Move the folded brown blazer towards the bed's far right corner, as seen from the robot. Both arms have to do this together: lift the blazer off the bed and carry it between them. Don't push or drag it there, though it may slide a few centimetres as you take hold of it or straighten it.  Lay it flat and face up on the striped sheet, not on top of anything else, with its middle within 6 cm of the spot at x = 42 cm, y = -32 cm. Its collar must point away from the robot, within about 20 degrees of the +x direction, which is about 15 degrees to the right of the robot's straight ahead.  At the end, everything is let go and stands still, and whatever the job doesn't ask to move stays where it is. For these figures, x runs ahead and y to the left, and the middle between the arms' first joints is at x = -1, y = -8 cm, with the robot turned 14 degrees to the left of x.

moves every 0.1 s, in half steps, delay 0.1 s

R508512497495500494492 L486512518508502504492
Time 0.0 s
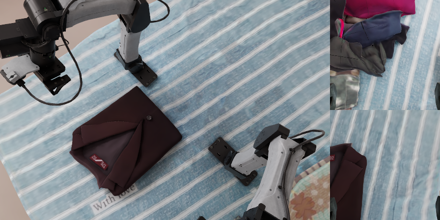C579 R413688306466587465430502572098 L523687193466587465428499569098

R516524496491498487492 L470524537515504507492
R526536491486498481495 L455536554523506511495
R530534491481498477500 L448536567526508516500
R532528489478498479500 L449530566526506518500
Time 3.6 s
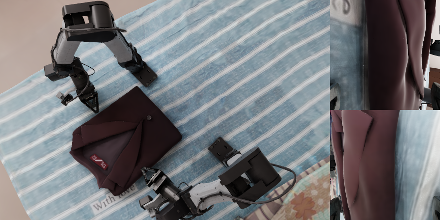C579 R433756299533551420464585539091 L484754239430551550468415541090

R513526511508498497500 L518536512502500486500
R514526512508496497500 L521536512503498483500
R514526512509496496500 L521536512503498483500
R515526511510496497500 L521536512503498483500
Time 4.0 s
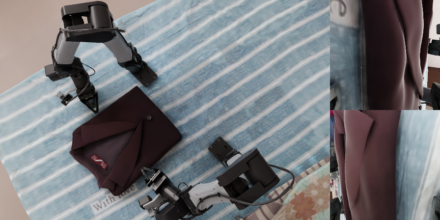C579 R433756299533549419465586538091 L483755240429549550470414541090

R514526512510496497500 L521536512503498483500
R514526512510496497500 L521536512503498483500
R514526512510496497500 L521536512503500483500
R529516496510496497500 L503522532503500483500
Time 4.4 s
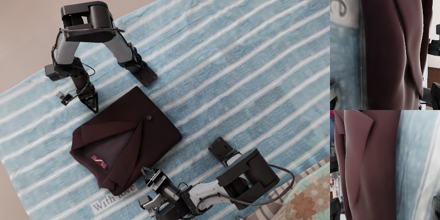C579 R433756299533549419466586538091 L483755240429549550470414541090

R542508482510496497500 L487510551503500483500
R549502472510496497500 L477504561503498483500
R549504469511496495500 L477504554503494483500
R539504469509502491500 L477504536503492488500
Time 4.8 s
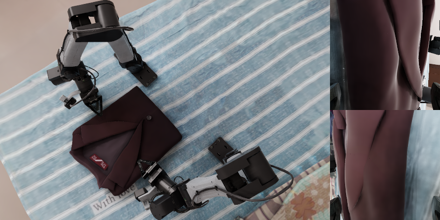C579 R437756295534551421462584538090 L480755247432552552468415542090

R532502472507504493500 L477502526503492493500
R527502476505504494500 L478502524502494496500
R522500479505504494500 L482500526
R526498481501502492500 L481498528
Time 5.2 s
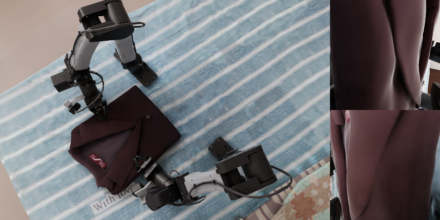C579 R440756291532554422461582542090 L477755250432555549462417540090

R535496480499500488500 L482496533
R538494485497496485500 L486496535503506500500
R539486486496494484475 L489488535504508502475
R540478491496494481475 L492480533504510502475
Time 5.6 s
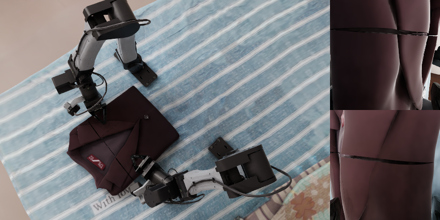C579 R439757289528558423459580545085 L475755250431557546460418541085

R540474491493494480460 L490474527506510505460
R539472492492494481460 L486468522506510508460
R541468488486492481460 L482460523505512514460
R554468486484488474460 L482472523504510509460
